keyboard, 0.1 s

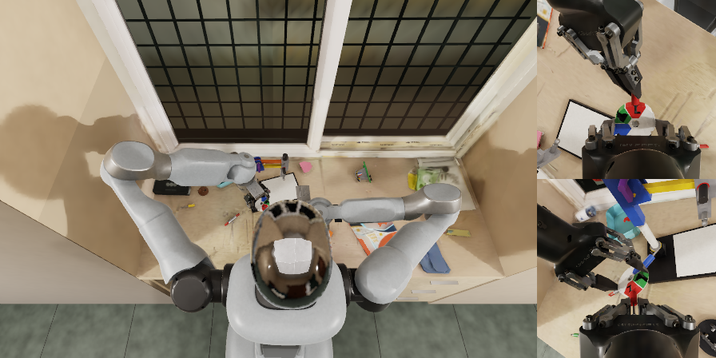R -21 1101 501, -56 74 37, 83 48 30, 11. L -47 1119 536, 21 98 3, -79 19 -58, 60. Camera 1309, -2 86 50, 100 2 0

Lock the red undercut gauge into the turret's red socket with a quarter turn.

R> x11 L> x41
